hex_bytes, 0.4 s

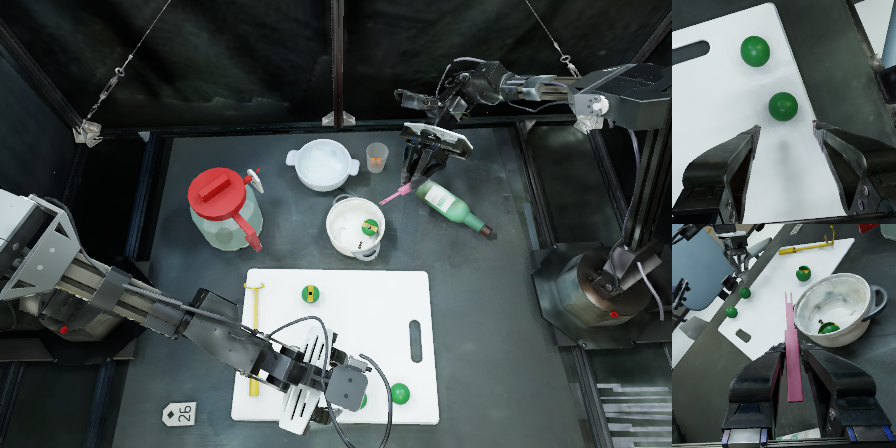R 132 687 422, -55 31 -78, -59 52 62, 13. L 0 746 58, 54 83 -16, -29 1 -96, 48. Camera 811, -1 90 44, 100 1 0

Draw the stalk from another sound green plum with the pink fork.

7957D17BA8009C5964FFF8008008008008008003EE
